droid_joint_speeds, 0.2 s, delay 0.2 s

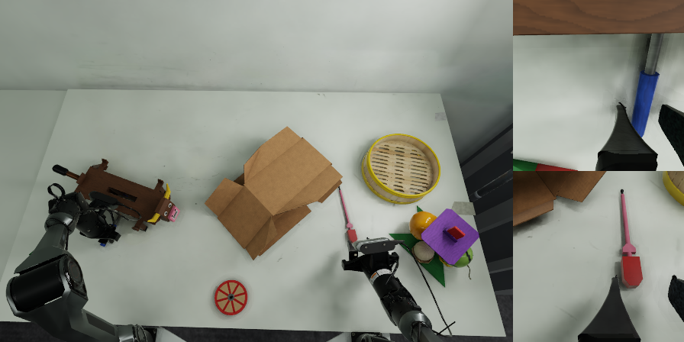R joints -12 76 -7 -40 -25 22, 260 -291 47, 74 12 -66, 17 -99 0, 49. L joints 26 105 -62 3 54 44, 275 443 17, -9 2 -100, -34 -94 1, 36. Camera 62 -21 943, 42 2 -91, 2 -100 -2

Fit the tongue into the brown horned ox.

[0.21, 0.43, -0.11, 0.50, -0.23, -0.30, 0.52, 0.05, -0.17, 0.08, -0.21, 0.10, -0.15, 0.64]
